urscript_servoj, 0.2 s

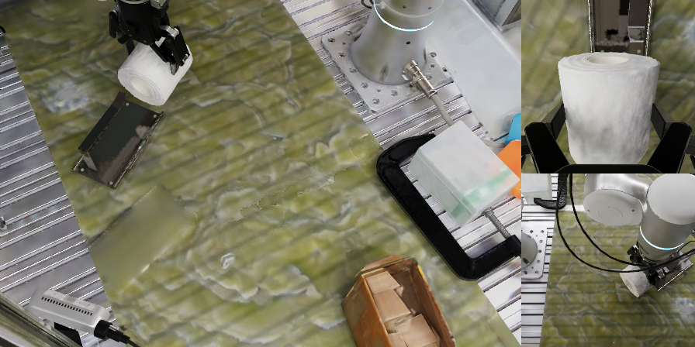R joints -7 -13 5 125 0 48 -40, 482 -125 124, 1 0 -100, 59 -81 1, 91. Camera 629 540 990, -23 -38 -90, -88 47 3
servoj([-0.1185, -0.2319, 0.0804, 2.1814, -0.0063, 0.8302, -0.6967])
rq_move(7)

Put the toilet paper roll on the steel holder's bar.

servoj([-0.1241, -0.2649, 0.0697, 2.1593, -0.0108, 0.8384, -0.7064])
rq_move(47)
